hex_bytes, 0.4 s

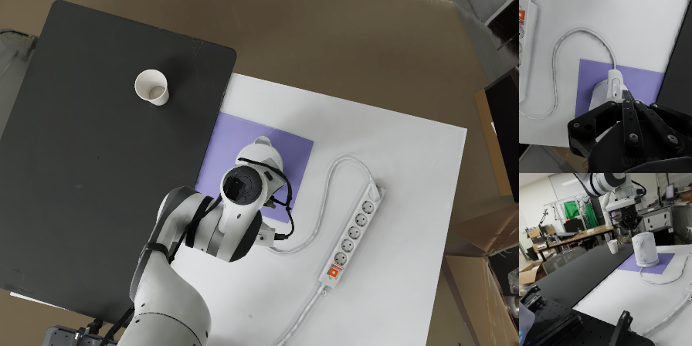R -30 1121 83, 0 100 0, -98 0 18, 0. Camera 1343, 0 99 13, 100 0 0

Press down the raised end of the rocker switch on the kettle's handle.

7FC7C48D68008007F7FF4
